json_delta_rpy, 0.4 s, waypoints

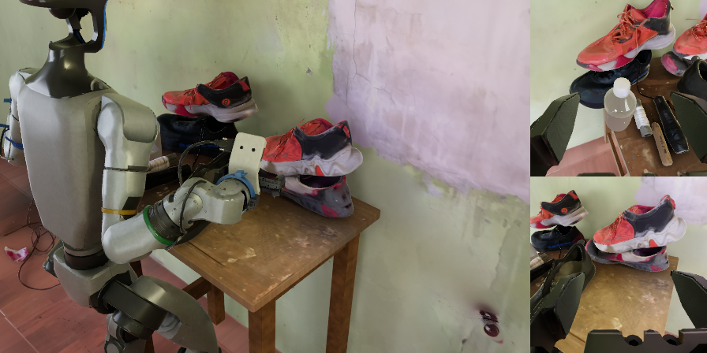R 162 -269 229, 88 39 -26, 39 -92 -7, 82. L 230 269 212, 87 -40 -29, -40 -91 7, 82. Camera -494 -844 785, 64 54 -54, 65 -76 0

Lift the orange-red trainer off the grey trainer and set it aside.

{"right": {"position": {"x": 40.9, "y": -7.8, "z": -2.8}, "rotation": {"roll": -5.0, "pitch": -5.2, "yaw": -4.8}, "grip": 0.90}}
